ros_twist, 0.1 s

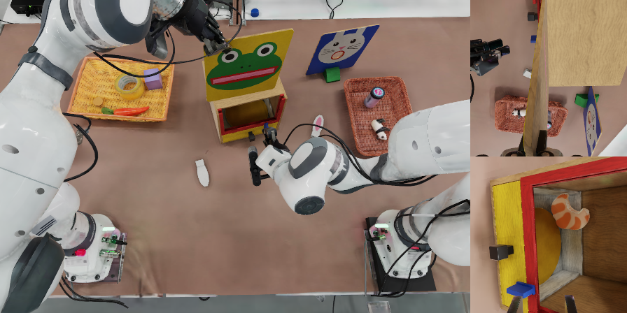R 293 -79 188, 79 18 -59, 57 14 81, 37. L 375 44 517, 14 -51 -85, 97 24 1, 5. Camera -98 23 1034, 35 0 -94, -1 -100 -1

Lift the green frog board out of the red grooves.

right_twist: {linear: {x: 0.032, y: -0.106, z: 0.067}, angular: {x: -0.18, y: 0.10, z: -0.20}}
right_gripper: {position: 0.040}
left_twist: {linear: {x: -0.039, y: 0.057, z: -0.006}, angular: {x: 0.03, y: 0.01, z: -0.05}}
left_gripper: {position: 0.000}
